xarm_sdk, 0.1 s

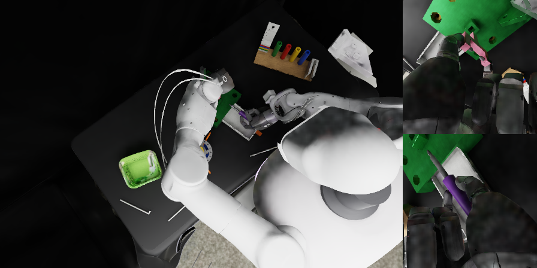R 375 -66 67, 78 22 -59, 31 -95 5, 18, tips -41 -83 194, -39 -109 194, -22 -78 94, -2 -80 88, 17 -86 79. L 497 -14 157, 25 7 -97, 28 -96 0, 55, tips -57 65 193, -58 134 194, -27 82 91, -7 83 86, 12 89 76. Camera 222 258 1208, 16 -11 -98, -59 -81 -1
right.set_servo_cartesian([374.9, -66.3, 66.7, 175.4, -53.7, 21.7])
right.set_gripper_position(161)
right.move_thumb(-40.5, -82.9, 193.5)
right.move_index(-39.0, -108.8, 194.1)
right.move_middle(-22.4, -78.3, 94.1)
right.move_ring(-2.3, -79.9, 88.4)
right.move_little(16.7, -85.6, 78.7)
left.set_servo_cartesian([497.0, -13.9, 156.8, -180.0, -15.0, 16.3])
left.set_gripper_position(496)
left.move_thumb(-57.4, 64.7, 192.8)
left.move_index(-57.9, 133.9, 193.6)
left.move_middle(-27.3, 81.9, 91.0)
left.move_ring(-7.3, 83.3, 86.2)
left.move_little(12.1, 88.7, 76.0)

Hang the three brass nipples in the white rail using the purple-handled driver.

right.set_servo_cartesian([393.2, -78.1, 70.5, 163.7, -57.1, 33.4])
right.set_gripper_position(0)
right.move_thumb(-40.6, -82.8, 193.6)
left.set_servo_cartesian([497.1, -13.9, 156.9, -180.0, -15.0, 16.3])
left.set_gripper_position(116)
left.move_index(-57.8, 133.7, 193.6)
